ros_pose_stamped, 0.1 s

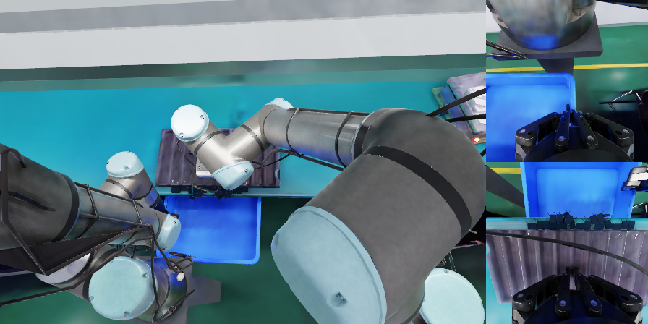R 375 175 27, 20 0 -98, 0 100 0, 12. L 161 339 -72, -35 -6 -94, 1 100 -7, 5. Camera 2 3 867, 38 10 -92, 4 -99 -9
right_pose: {position: {x: 0.3753, y: 0.1751, z: 0.0266}, orientation: {x: 0.001, y: 0.995, z: -0.001, w: 0.100}}
right_gripper: {position: 0.0117}
left_pose: {position: {x: 0.1608, y: 0.3390, z: -0.0718}, orientation: {x: -0.009, y: -0.984, z: 0.034, w: 0.175}}
left_gripper: {position: 0.0054}

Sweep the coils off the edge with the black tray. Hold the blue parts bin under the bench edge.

right_pose: {position: {x: 0.3630, y: 0.1757, z: 0.0286}, orientation: {x: 0.001, y: 0.995, z: -0.002, w: 0.104}}
right_gripper: {position: 0.0001}
left_gripper: {position: 0.0003}
